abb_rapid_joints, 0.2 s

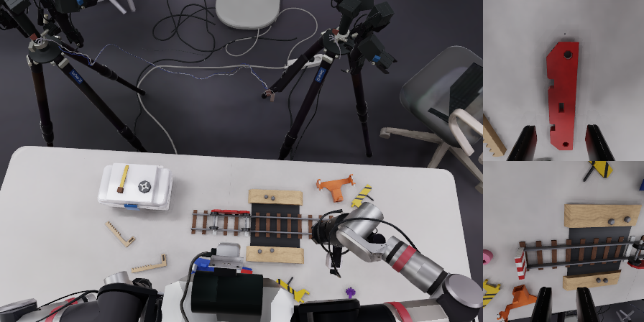R joints -23 -81 31 -124 111 -62 -46, 262 -278 195, 7 18 -98, -2 98 18, 22. L joints 5 68 -50 -120 -163 -50 -62, 46 312 44, -1 -1 -100, -100 1 1, 47. Camera 46 -34 1358, 37 2 -93, 5 -100 -1
T_ROB_R: MoveAbsJ [-22.7,-81.3,31.3,-124.2,110.9,-62.2,-45.7], vmax, fine, tool0;
T_ROB_R: g_MoveTo 21.9;
T_ROB_L: MoveAbsJ [5.3,67.7,-49.7,-120.2,-163.2,-50.4,-61.9], vmax, fine, tool0;
T_ROB_L: g_MoveTo 46.7;

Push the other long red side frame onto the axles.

T_ROB_R: g_MoveTo 23.0;
T_ROB_L: MoveAbsJ [4.0,65.0,-50.6,-115.9,-163.1,-49.0,-60.4], vmax, fine, tool0;
T_ROB_L: g_MoveTo 47.2;
